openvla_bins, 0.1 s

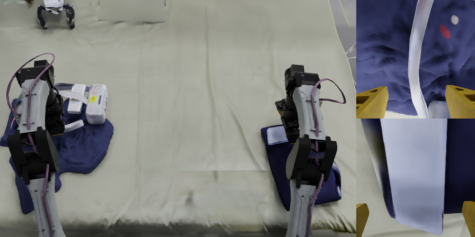R 373 28 1209, 12 54 83, 13 82 -56, 93. L -403 17 1197, -3 56 83, -23 -81 54, 56. Camera 1119, 2 -55 -83

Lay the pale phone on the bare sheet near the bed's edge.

128 129 130 126 128 128 255 128 129 130 128 128 128 152
